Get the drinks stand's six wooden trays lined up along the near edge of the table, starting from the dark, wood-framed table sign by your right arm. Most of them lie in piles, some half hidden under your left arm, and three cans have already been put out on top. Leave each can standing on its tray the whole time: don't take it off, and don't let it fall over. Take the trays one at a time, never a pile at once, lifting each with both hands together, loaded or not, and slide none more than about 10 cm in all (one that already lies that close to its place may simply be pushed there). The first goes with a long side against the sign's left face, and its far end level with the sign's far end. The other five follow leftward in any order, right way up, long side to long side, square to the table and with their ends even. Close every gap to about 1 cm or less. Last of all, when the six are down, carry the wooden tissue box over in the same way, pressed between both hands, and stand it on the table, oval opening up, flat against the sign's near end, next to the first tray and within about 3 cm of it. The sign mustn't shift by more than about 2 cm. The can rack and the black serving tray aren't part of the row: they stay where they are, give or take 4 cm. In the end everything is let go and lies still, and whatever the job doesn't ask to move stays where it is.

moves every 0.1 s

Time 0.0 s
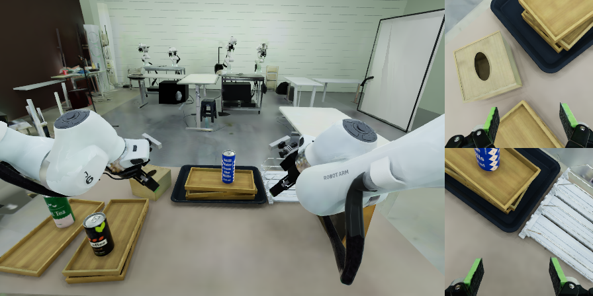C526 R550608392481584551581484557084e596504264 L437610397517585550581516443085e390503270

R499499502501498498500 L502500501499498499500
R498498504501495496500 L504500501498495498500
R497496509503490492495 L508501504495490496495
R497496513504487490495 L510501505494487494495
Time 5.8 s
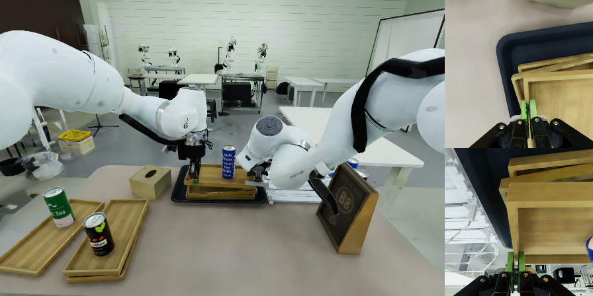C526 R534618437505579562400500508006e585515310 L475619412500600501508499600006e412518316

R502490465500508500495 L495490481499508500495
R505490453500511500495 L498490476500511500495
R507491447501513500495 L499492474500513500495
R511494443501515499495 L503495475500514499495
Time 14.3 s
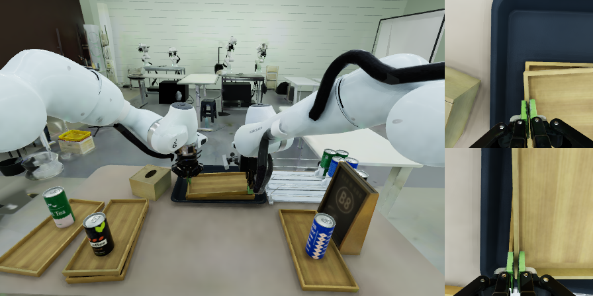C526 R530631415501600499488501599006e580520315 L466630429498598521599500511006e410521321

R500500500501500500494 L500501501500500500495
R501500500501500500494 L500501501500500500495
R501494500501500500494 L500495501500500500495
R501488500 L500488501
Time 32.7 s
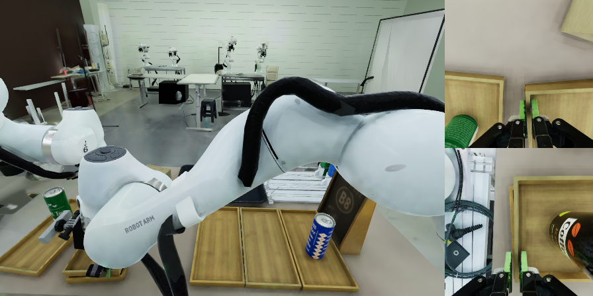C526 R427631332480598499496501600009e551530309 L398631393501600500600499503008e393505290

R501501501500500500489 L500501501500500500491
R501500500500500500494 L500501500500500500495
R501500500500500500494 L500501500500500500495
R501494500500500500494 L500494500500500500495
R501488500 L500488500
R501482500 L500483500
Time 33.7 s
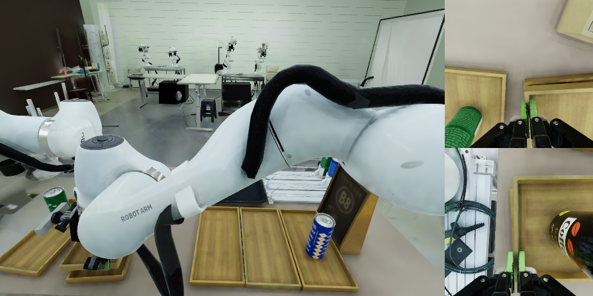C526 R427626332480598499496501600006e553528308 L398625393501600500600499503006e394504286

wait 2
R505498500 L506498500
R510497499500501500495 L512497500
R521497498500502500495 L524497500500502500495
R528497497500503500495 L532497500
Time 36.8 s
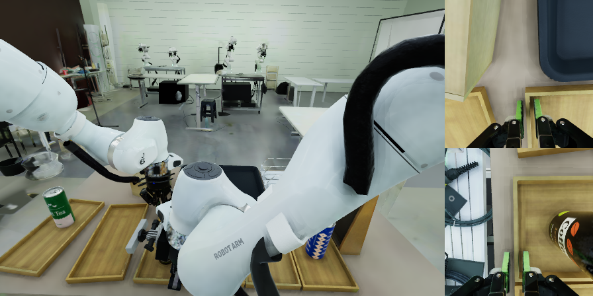C526 R471635329480598501504500600017e575509288 L446636392500600501600500497017e401508300

R500474494 L496478499
R500468490499501499500 L493476498
R494470486 L485484498
R489476484 L480491498499499499500
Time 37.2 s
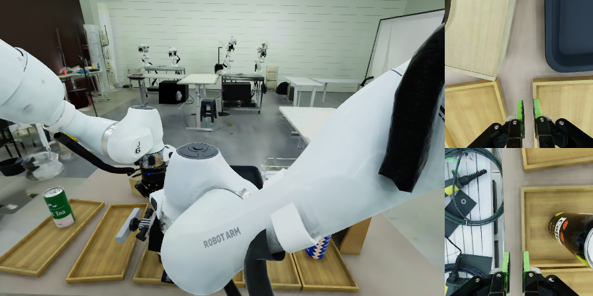C526 R469624325480598501505500600017e577507280 L442628392500600501600500497017e400506295

R475483485499497500500 L469496497
R466485488500496500500 L462496497500498499500
R454493496500496500500 L453495498500497500500
R451501503499496500500 L449497497500497500500
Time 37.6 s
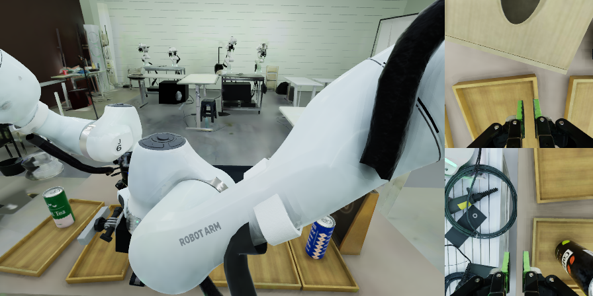C526 R455619322479598500499500600017e572510288 L425627392500600500600500501017e397505290

R448511513499496499505 L445499497500497499505
R447514519500496499505 L443499497500497499505
R453515519501497499506 L452500497500498499506
R461515517500498500500 L462500498500498500500
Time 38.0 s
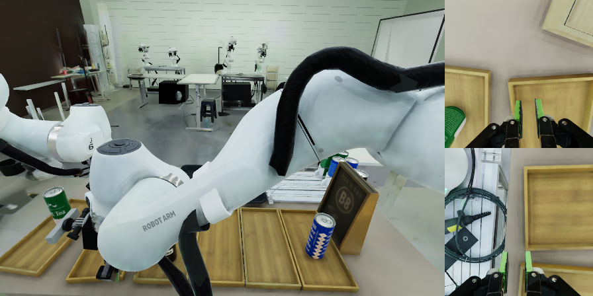C526 R435626328480598498494500600022e559522305 L403628391500600500600500506023e394504287

R477510513 L478500499
R485507510 L485499499
R494502504 L495499498
R497498501 L499499498
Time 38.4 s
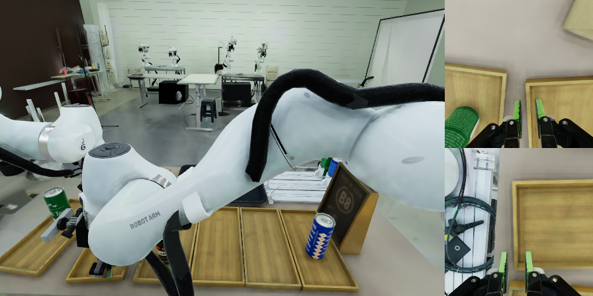C526 R429629332480598498494500600023e554528308 L397629391500600500600500507023e393504287

R500498499 L501498499
R500498500 L501497499
L501498499
R500498500 L501499499
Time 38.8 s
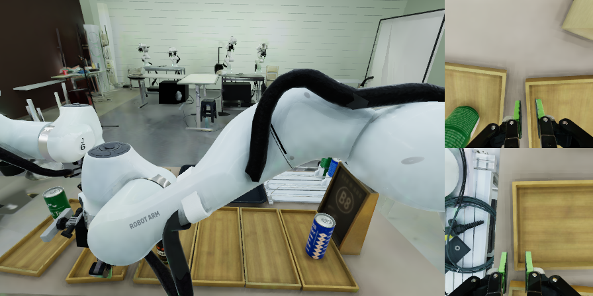C526 R429629332480598498494500600023e554528308 L398628391500600500600500507023e393504287

hold
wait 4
R500506499 L500507500
R500513499500499500500 L499514500
R499519500 L499521500
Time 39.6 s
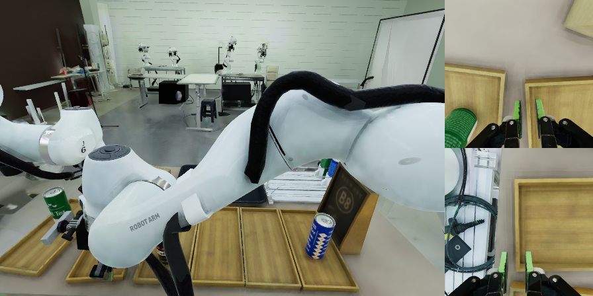C526 R430631331481598498493501600023e553528309 L398630391500600500600500507023e393504288

R498521501 L500521501
R499513501501500500477 L500513501500500500477
R499507500501500500477 L500506501500500500477
R499501501500500500479 L499501500500500500480
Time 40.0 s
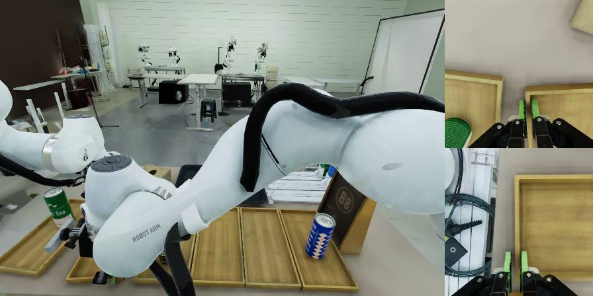C526 R430636331481598498492501600012e552530310 L398636391501600500600499507011e393505291

R499501502500501500488 L500500500500500500490
R499501501500501500494 L500500500500500500495
R499501501500500500495 L500500500500500500495
R499494501500500500495 L500494500500500500495
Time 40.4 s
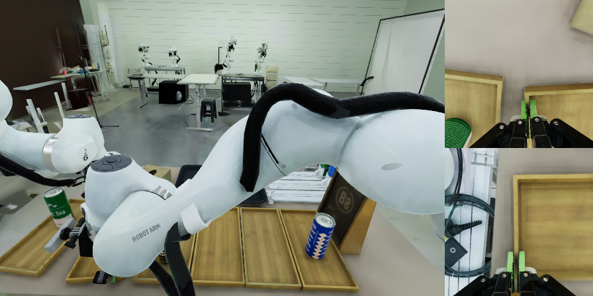C526 R429636331481598498493501600006e552530310 L398636391501600500600499507006e393505291

R499488501 L500488500
R500483500 L500483500
R501483500 L500483499
R501491500 L500492499
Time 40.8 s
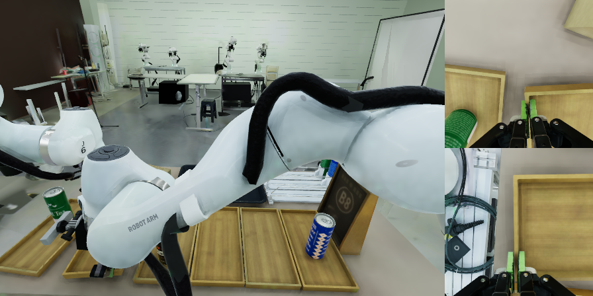C526 R429631331481598498493501600006e553529309 L398631391501600500600499507006e393504288

R500498500 L500498499
hold
hold
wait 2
R503501500500502501495 L506500501500501500495
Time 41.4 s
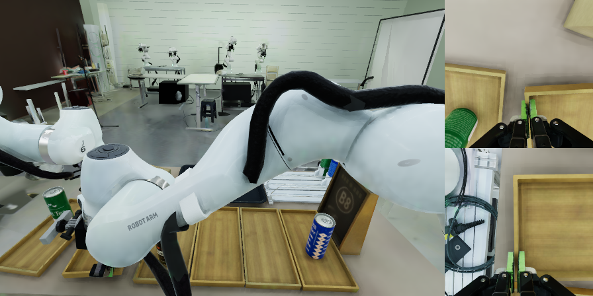C526 R429630331481598498493501600006e553528308 L398630391501600500600499506006e393504288

R506501500500503501495 L513501502500503500495
R513501499501505500495 L524501504500505500495
R516499499501507500495 L530501505500507500495
R513501499501506500495 L525503504500505500495
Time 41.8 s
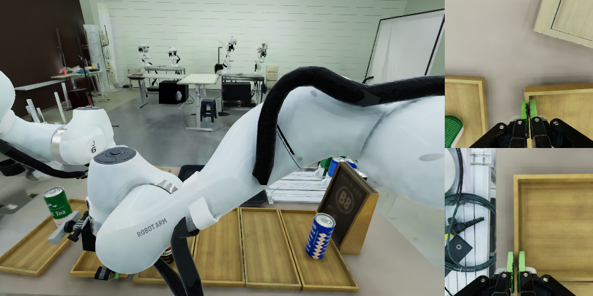C526 R433631331481598499500501600006e555526307 L406630392501600501600499499006e394505289

R509503499500504500495 L517505502499503500495
R503508500 L506510501
R502511501 L504512501
R500513501 L501513501
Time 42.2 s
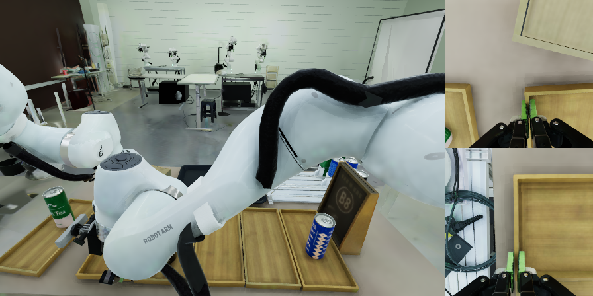C526 R436634330481598500503501600006e556525306 L411634393501600500600499496006e395505292

R499511501 L500511500
R499505501 L500505500
hold
hold
hold
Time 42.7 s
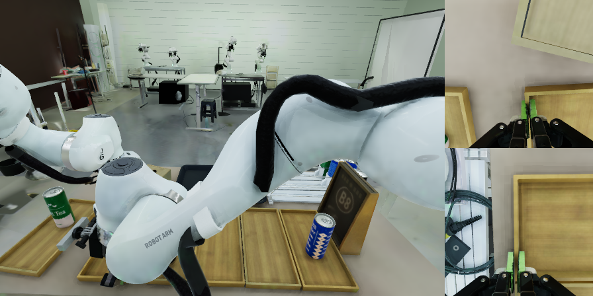C526 R436636330481598500503501600006e555526307 L410636393501600500600499496006e395506294

R500501500501500501514 L500501500500500501514
R500501500501500501511 L500501500500500501511
R500494500500500500510 L500493500500500500511
R500485499 L499484502
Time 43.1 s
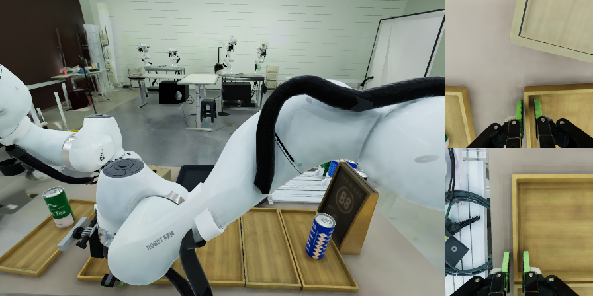C526 R435635331480598501503500600017e555525307 L411635393500600500600500497017e395506294

R495477499500501501500 L495476504500497500500
R492477498 L492474506500493500500
R484486499500501504500 L487482511500488500500
R477492500499501505500 L483489513500485500500
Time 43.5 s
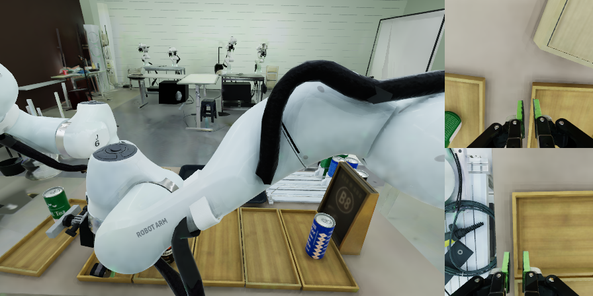C526 R431627331476597501505500600017e555525305 L407627396500600501599499510017e394505291

R468498500500501506500 L476496516499481500500
R464499502501501507500 L472498519499477500500
R460498502501501508500 L470499518500476500500
R462499502501501508500 L471500516500476500500
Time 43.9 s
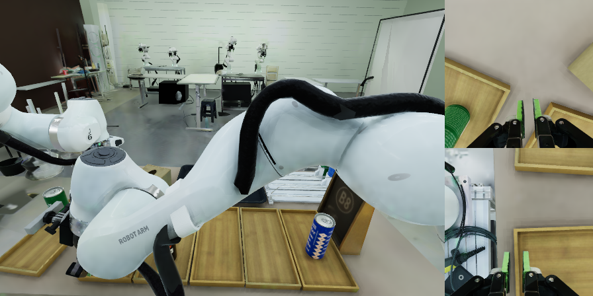C526 R418627331468595502506500600017e550530307 L396626402501600500592499539017e392506295

R461499504501502508500 L471500512500476500500
R460499502501502508500 L470500512500476501500
R460499502500502508500 L471499509500476501500
R461499504500502507500 L472499507500475500500
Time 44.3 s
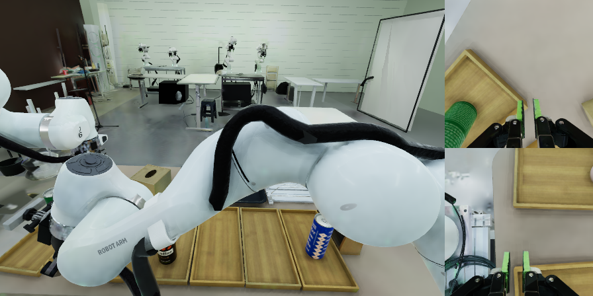C526 R402627332457590504509500600017e542538308 L384627406500600501572499569017e390507299

R461499504501501508505 L470499504499475500505
R460499502501501508505 L470500502499476500505
R461500502500502508505 L471500500500476500505
R461500504500502508500 L471501498500476500500
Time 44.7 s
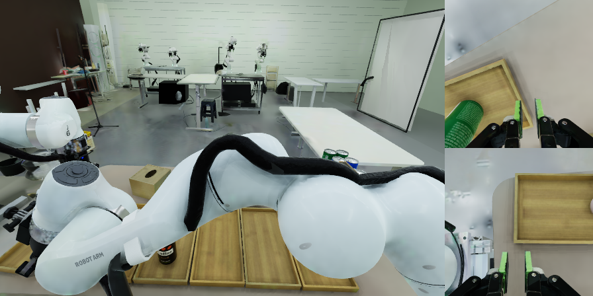C526 R385627334446584506511500599022e533551306 L370627406500600500538500593022e388508301

R465500504501501507500 L473502496500479500500
R469502502501501506500 L478503496500481500500
R478502502500501504500 L485502497500487500500
R485501502500501503500 L490502497500492500500
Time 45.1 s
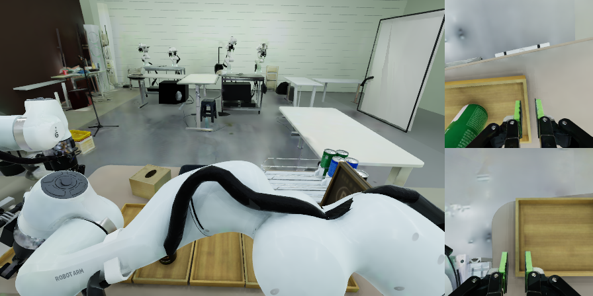C526 R374628334440580507512500599022e526562304 L362628404500600500515500599022e386508301

R494499502 L496501499500496500500
R498498501
hold
hold
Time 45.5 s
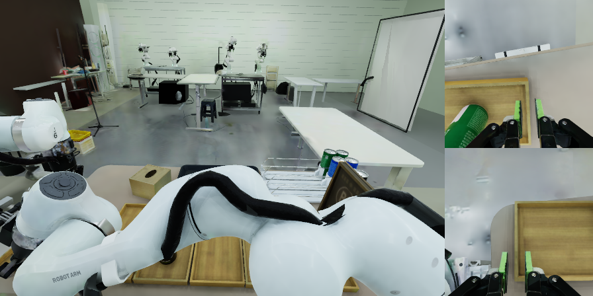C526 R373628334440580508513500599022e525565303 L361628404500600500513500599022e386508301

hold
R500506500 L498507501
R500513499 L496514500
R500518499 L495520500
R499518500 L497520500
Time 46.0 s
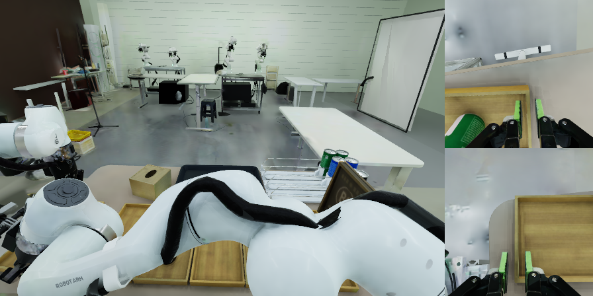C526 R373633334440580507512500599022e525566303 L360634404500600500512500599022e385509304

R499511500500500501478 L499512500501500500478
R499505500500500501478 L499506500501500500478
R499500500500500500480 L500500500500500500480
R499500500500500500489 L500499499500501500491
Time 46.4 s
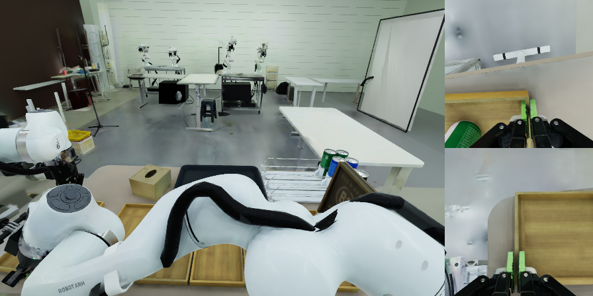C526 R373636334440580507512501599006e524568303 L360637404500600501512499599006e385510305

R500500501500500500494 L500499499500501500494
R500499501500500500494 L500499499500500500494
R500493501500500500495 L500493499500500500494
R500487501 L500487499
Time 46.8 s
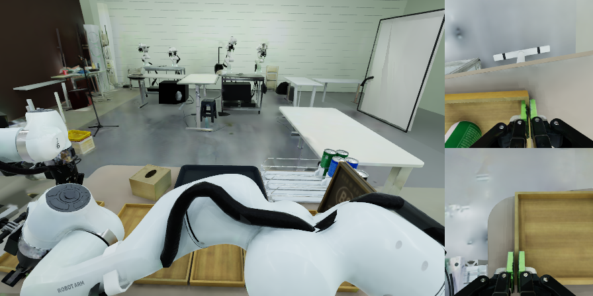C526 R373635334440580507512500599006e524568303 L360636404500600501513499599007e385509305

R500482501 L500482499
R500482500 L500482498
R500490501 L500491499
R500497501 L500497499
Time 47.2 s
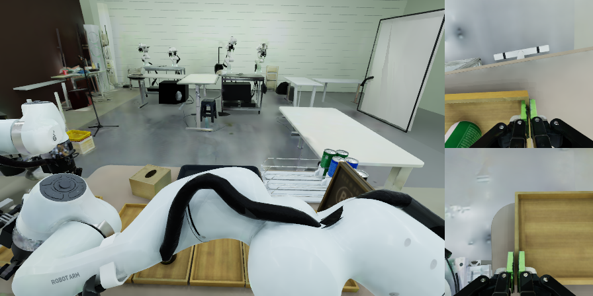C526 R373629334440580507512500599006e525565303 L360630404500600501513499599007e385508302

hold
hold
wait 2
R507499500 L505500498
R513500499500499501495 L511500497499499500494
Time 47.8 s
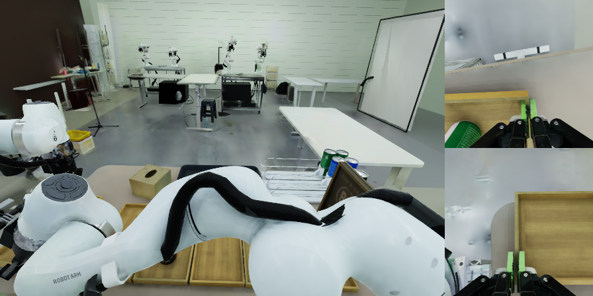C526 R374630334440580507512501599006e526563304 L360631404499600501512499599007e386508302

R528500498500497500495 L522500495499498500494
R537500497500497500495 L529500493500497500494
R545500495500496500495 L535501491500496500494
R547500495501496500495 L535502490500496500494
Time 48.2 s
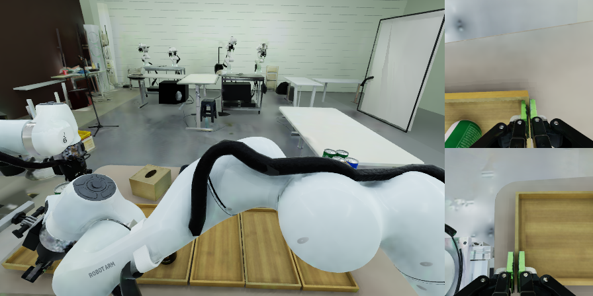C526 R386630333440580504508501600006e534550308 L370630402499600500509500600006e388507299

R538501497500497500495 L528503493500497499494
R528502498 L521504495500498500494
R514507499500499501495 L509509496
R508511500 L505513498
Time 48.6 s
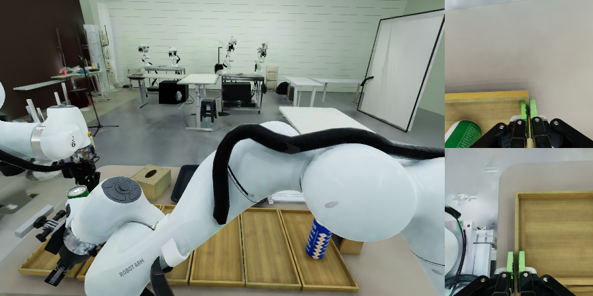C526 R398632331439580502505501600006e542541311 L380633400499600500505500600006e390507298

R503512501 L502514499
R501511502 L501513501
R500505502 L500507500
R499501502 L500503500
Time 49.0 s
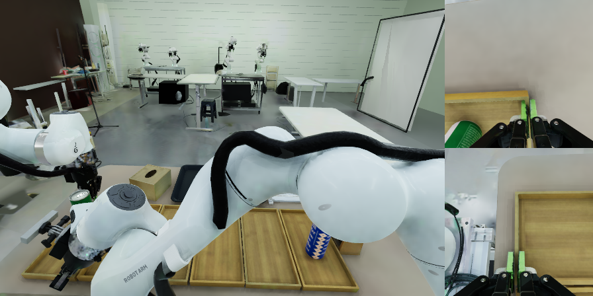C526 R398635331439579502504501600006e541543311 L380637400499600500505500600006e389508300

hold
hold
hold
R500500501501500500514 L500501500501500499514
R500500501501500500511 L500501500500500499510
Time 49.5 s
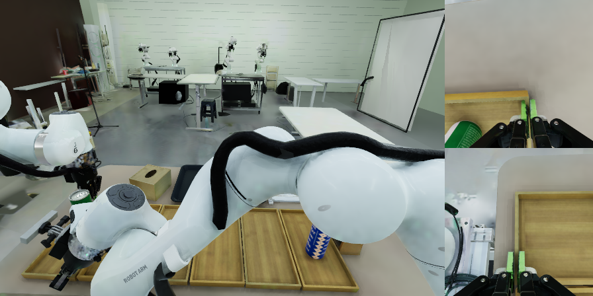C526 R398635332439579502504500600010e541542311 L380637400500600500505500600011e389507300

R501492502500500500510 L501492500500500499510
R502485499 L501483502
R506474505499501499500 L503470503500505499500
R510470511498501499500 L504466505500509497500
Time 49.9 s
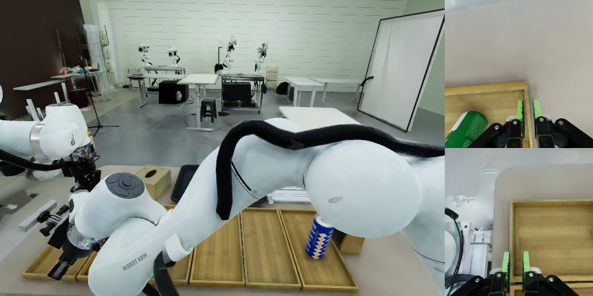C526 R399627334439579503506500600017e544540312 L381628401501600501510499599016e390506296

R516475520497501499500 L508470510501514495500
R519481526496501499500 L509478512501518494500
R522486533496502498505 L511490515502521493500
R523486534496502498505 L513495517502524492500
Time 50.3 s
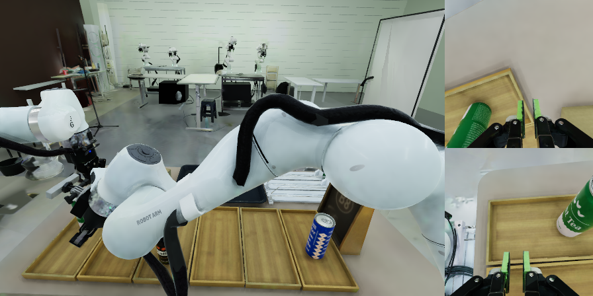C526 R407619348440580502510505599019e552536316 L385620405509600501538495592016e390506295

R524489535495503498506 L514500518503525492500
R523492536495503499500 L513501518504524492500
R523494536496502499500 L513499518505524492494
R521493535496502499500 L513498518506525492494
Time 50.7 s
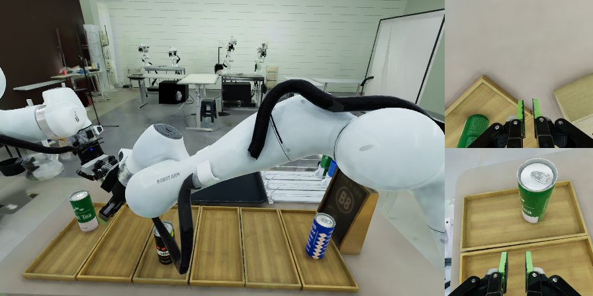C526 R416615365442581501516510598023e559535321 L391620412521598502568484572013e389508301

R522494536495502499505 L513497518507524492493
R521495536495502499505 L513497518507524492500
R521496536495502499506 L513497517507524492500
R521496535495503499500 L513497519508524492500
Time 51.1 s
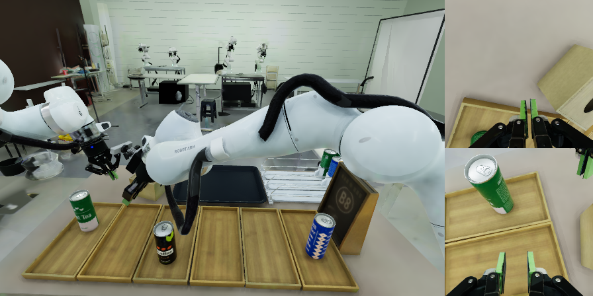C526 R425613380443582500520514597029e564536325 L396618417530595503585472545009e389509305

R521496536495503499500 L513497519509523492500
R521497537496502499500 L512497518510523493500
R520499537496502499505 L512497517510523493500
R520500536496503499505 L513497518511522492500
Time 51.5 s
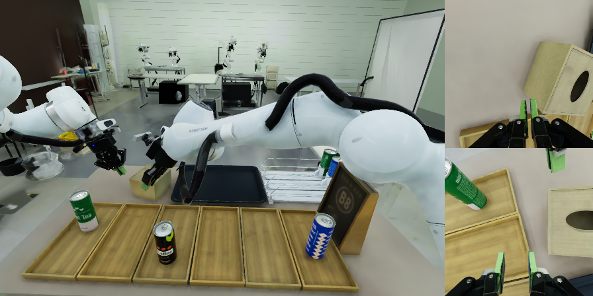C526 R434612396445583498526519595031e567539330 L401617424541591503591459508009e388512310

R521502537496503499506 L513497518512522492494
R520504537495502500500 L512497518512522493494
R518508534496502500500 L512498516511519494494
R515511530496502499500 L510499515510517494500
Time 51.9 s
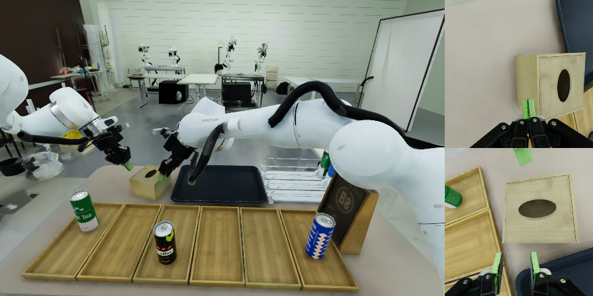C526 R445614414446584496532525592037e568546335 L408615430552586504582452469002e386515316

R509510519 L506502511508512495500
R504508512 L504501508505507497500
R501505504 L502501505502503499499
R500502499 L501500503
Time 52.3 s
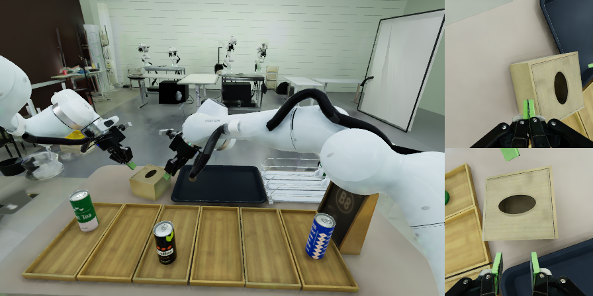C526 R447617419446584496533526591037e567551337 L409615432555584504577451458002e385516318

R498499497 L499501502
R498500497 L499501502
R499500497 L499501502
L499501502
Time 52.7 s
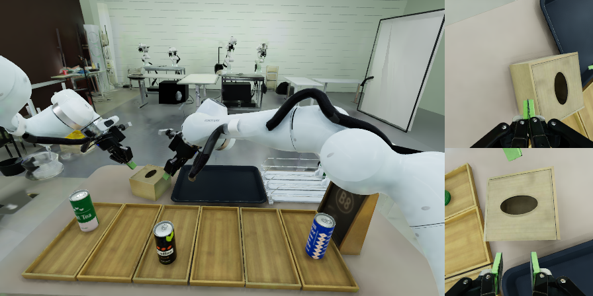C526 R447617419446584495532526591037e566551337 L409615433555583504577451459002e385517318

hold
hold
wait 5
R499508500 L501507500
R498515501 L502515500
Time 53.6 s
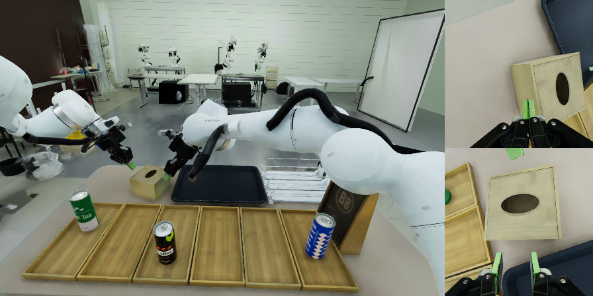C526 R447618418446584495532526591037e567551337 L409616433555583503577451459002e385517319

R495525503 L504525499
R494530504 L506529499
R490520505 L509519497
R488509506 L511508497
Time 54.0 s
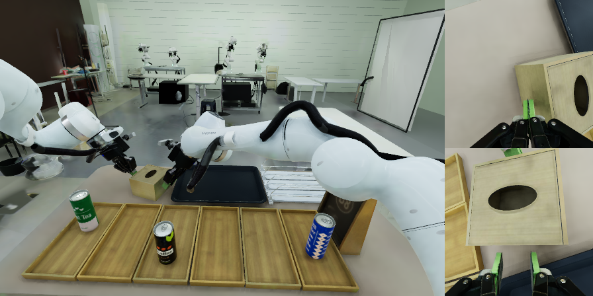C526 R444628419446584495532526591037e564557338 L412626432555584503577451459002e385519322

R488500507 L512499496
R489501505 L511499495
R492502504 L508500496
R493500503 L509500496
